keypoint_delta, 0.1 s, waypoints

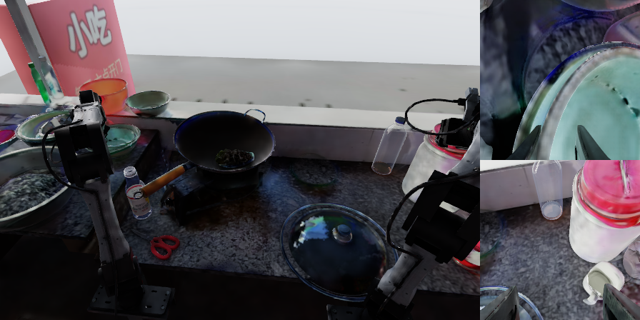R 552 390 603, 20 65 73, 96 1 -27, 59. L -546 562 846, -48 75 45, 32 -33 89, 24. Camera 751, 0 60 80, 100 0 0

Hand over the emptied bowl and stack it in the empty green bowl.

R501501500494502499503502498 L498483489503506495501505486
